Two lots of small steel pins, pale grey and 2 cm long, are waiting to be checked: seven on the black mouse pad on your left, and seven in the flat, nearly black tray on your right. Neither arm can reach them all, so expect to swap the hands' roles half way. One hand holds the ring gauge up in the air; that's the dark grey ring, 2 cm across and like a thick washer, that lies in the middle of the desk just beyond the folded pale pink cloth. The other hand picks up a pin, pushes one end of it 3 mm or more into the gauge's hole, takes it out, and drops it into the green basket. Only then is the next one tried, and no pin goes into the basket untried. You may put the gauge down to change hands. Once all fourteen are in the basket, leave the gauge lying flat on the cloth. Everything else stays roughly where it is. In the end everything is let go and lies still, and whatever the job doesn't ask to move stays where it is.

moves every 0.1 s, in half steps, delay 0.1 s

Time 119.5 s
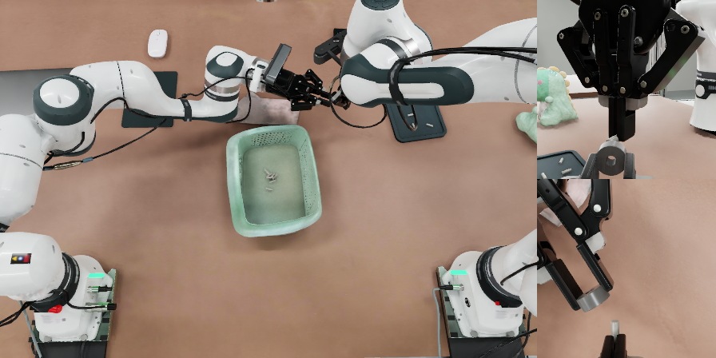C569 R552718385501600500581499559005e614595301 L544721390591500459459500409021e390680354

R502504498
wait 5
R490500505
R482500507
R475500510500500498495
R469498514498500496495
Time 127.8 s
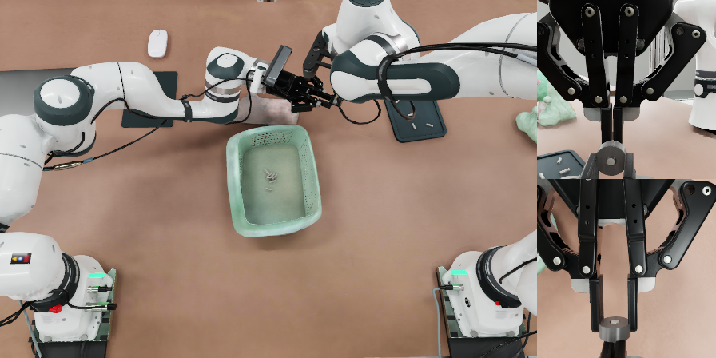C569 R547720388501600499540500592005e611597305 L544721389591500459459500409021e390680353

R563502479 L493500509
R570504475 L491502509
R573504460 L491502509
R574502444 L490502507
R518498424 L490506507
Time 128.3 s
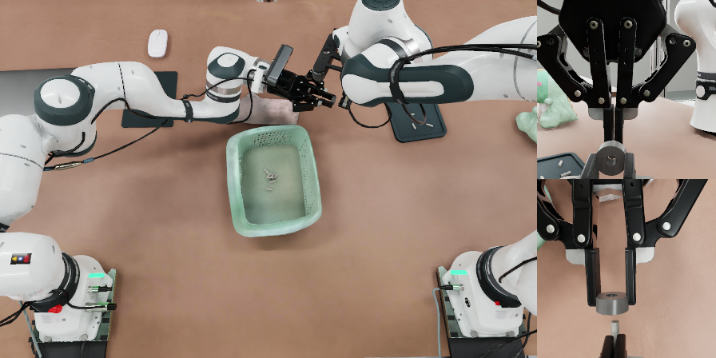C569 R553720386501600499541500591005e614595302 L545720390591500460460500409021e390680353

R467492406502494502495 L492508505
R414490392502498502495 L494508500
R383492386 L496508496
R371496385504504500495 L498508496
R368496394 L500504496
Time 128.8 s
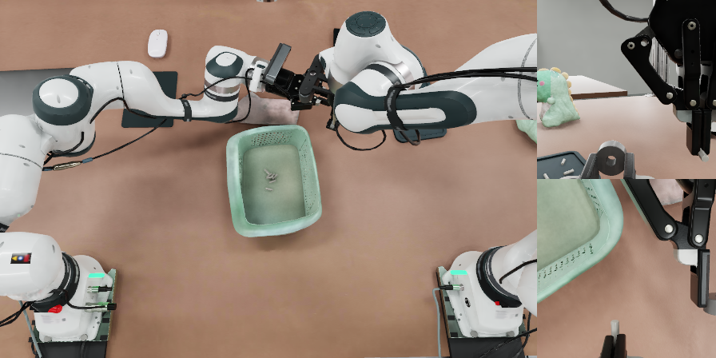C569 R541720369500600499540501592005e614594298 L544721391592500460460500408021e389680354

R367508406502506500495
R365522414500508500495
R391568434500508498495
R412608452500508496495
R450628480500508496495
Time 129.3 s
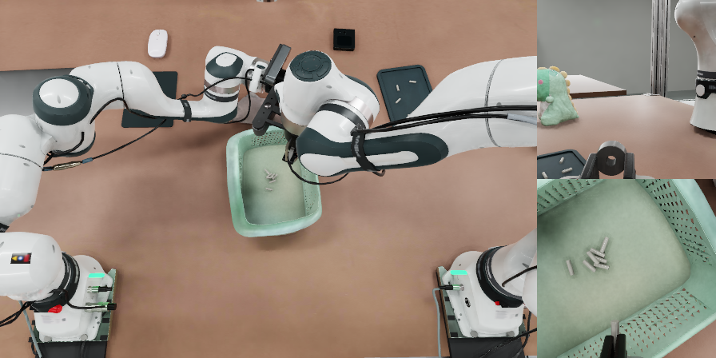C569 R516722349499600500544501590005e606597296 L544721390592500460460500408021e389680354

R476632498500508498495
R493602511502506498495
R501568514502506498495
R503520514502504500525
R505484512504502500525
